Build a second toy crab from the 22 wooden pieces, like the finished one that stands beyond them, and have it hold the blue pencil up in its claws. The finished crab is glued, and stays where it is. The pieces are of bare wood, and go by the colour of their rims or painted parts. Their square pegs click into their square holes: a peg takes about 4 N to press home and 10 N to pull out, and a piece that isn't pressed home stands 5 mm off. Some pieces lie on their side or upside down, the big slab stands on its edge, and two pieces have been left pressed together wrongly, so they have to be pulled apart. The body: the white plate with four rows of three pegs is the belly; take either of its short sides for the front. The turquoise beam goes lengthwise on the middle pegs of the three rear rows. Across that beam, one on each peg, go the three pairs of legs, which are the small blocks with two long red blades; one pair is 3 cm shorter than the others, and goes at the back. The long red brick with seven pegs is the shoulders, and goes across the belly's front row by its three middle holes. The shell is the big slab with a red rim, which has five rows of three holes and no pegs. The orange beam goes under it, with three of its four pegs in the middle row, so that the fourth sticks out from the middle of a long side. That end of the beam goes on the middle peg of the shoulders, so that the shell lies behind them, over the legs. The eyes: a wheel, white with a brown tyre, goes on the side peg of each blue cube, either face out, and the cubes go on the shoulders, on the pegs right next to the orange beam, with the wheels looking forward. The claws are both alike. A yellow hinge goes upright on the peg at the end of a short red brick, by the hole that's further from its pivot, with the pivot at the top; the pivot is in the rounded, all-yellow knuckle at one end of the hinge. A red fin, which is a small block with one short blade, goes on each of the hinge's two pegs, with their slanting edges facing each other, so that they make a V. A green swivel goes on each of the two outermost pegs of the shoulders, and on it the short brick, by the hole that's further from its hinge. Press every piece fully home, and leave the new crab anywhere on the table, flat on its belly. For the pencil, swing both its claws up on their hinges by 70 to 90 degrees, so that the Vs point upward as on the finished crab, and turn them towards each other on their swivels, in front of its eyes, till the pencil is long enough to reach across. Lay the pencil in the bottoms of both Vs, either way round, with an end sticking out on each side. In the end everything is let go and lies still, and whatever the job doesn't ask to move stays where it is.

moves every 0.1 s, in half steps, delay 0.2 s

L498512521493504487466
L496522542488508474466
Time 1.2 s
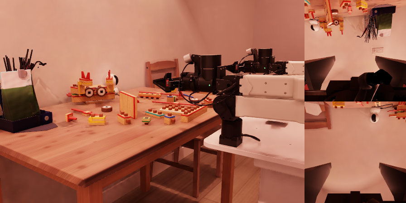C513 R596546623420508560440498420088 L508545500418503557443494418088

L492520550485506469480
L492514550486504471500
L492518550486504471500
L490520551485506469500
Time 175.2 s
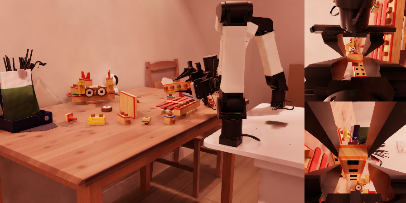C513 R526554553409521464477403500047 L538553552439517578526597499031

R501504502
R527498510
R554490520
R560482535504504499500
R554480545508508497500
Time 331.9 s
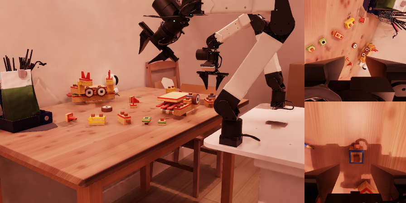C513 R583573642501600504583501444054 L493525503444563554432428513045

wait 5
R502524499
R502546496500498500500
R499550498
R496544501
R496530501
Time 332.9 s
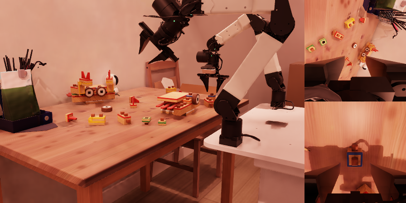C513 R583578641501600504583501444054 L493525503444563554432428513045

R496522501
R498514501
R499510498
R499506498500498500465
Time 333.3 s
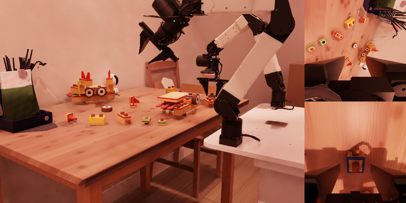C513 R583582642501600504583502444054 L493525503444563554432428513045

R499506498500498500465
R500506500499498498479
R500506500499498498489
R500506497500500500489
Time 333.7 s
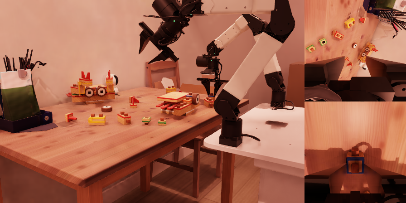C513 R583582642501600504583502444031 L493525503444563554432428513045

R500504500500500500489
R502474496
R501442494
R490414475500512500490
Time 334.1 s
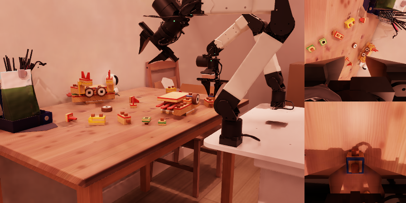C513 R583582642501600504583502444031 L493525503444563554432428513045

R478400456500522500490
R471412437497534500490
R470426428497542500490
R471442429497544500490
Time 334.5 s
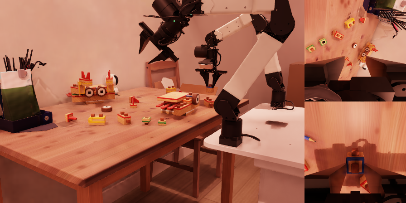C513 R579568636501600505579502438031 L493525503444563554432428513045

R471450437499542498490
R480462455499534498490
R479468454500534500490
R474468447500536500490
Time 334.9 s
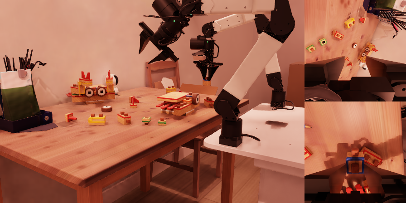C513 R572557622502600504561502421031 L493525503444563554432428513045

R477472455498530501490
R477476455498532501490
R471476447498538501490
R476480456498528501490
